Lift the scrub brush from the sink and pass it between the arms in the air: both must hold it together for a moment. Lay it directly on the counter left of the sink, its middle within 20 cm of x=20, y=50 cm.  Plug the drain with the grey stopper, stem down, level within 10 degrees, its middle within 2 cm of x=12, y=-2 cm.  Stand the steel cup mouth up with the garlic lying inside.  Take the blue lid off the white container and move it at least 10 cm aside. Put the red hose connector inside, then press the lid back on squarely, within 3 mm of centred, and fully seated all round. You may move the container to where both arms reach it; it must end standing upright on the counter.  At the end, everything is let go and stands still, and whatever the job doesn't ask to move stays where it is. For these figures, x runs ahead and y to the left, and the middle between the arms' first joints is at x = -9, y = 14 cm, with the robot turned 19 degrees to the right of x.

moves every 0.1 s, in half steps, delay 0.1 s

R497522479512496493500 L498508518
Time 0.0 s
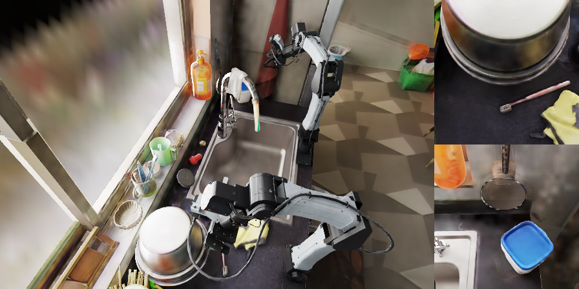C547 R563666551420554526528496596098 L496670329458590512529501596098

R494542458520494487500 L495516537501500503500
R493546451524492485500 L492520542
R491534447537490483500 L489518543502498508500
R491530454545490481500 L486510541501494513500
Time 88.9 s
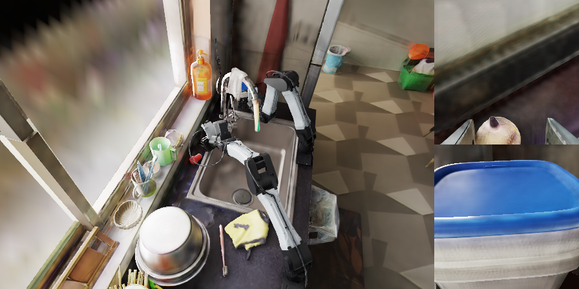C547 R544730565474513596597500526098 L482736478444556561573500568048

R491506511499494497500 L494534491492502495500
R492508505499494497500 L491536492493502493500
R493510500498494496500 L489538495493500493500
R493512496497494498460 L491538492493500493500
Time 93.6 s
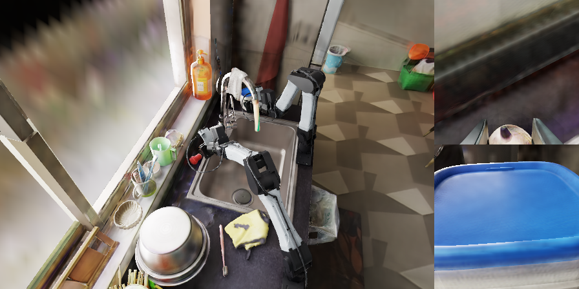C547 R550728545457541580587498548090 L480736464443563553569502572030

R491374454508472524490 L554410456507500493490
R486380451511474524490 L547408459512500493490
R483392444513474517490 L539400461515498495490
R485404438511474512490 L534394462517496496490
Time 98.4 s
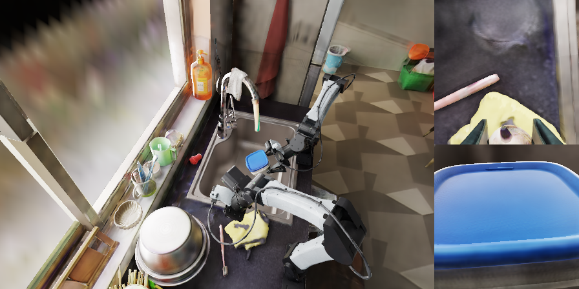C547 R554726430422561488485501599090 L510715365469594516534496594030

R446374435462500545490 L493442500515500517490
R451372447461504542490 L490444515517504518490
R444366424459496545490 L493444496515502514490
R446370428460496544490 L493444496514502516490
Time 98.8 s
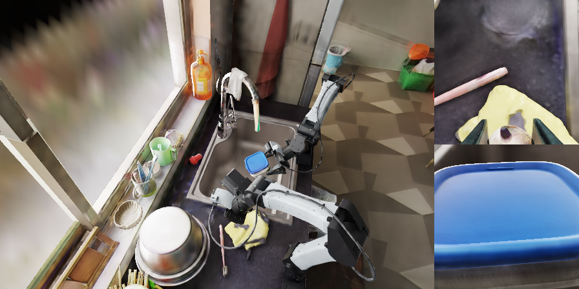C547 R553725428421559485482500598090 L511715362470594515533495594030

R448372433460498544490 L493444500515502517490
R454370442458502540490 L493444515516504520490
R449366420458494544490 L494446494514502516490
R451370424459494542490 L493446493514500516490
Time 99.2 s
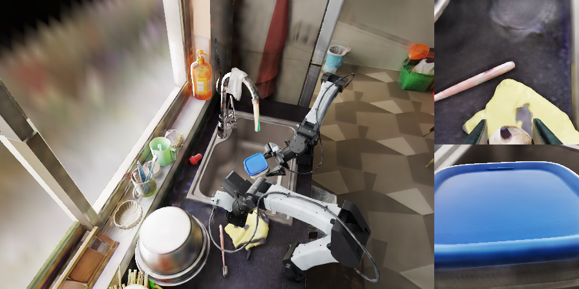C547 R551724425420557483479500598090 L511714360471595514532496595030

R452370429458496540490 L491446499514500516490
R457368442456500539490 L491450513514504519490
R458370447458502537490 L489450517514506519490
R458374450458504537490 L488450519516504520490
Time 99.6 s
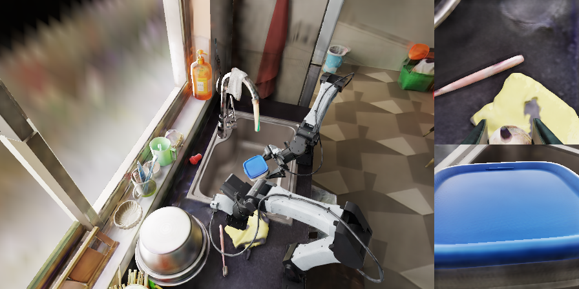C547 R550724422419555480475499597090 L512714357472595513531496595030

R443372426457494541490 L493448493514500516490
R445380430459494538490 L492452490512500515490
R440398419464486538490 L496460465506496509490
R443418421469480535490 L502472456502496501490
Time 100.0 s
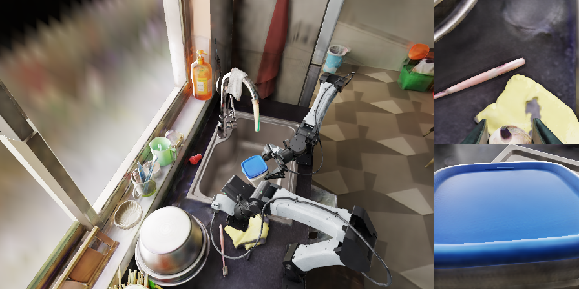C547 R546717415416547472471504596090 L511710354468594516529494595030

R427430418471476534490 L506474442498494499490
R412428415467472536490 L509476437499496497490
R402420412465468540490 L512474436499496497490
R425408424464474538490 L508476458
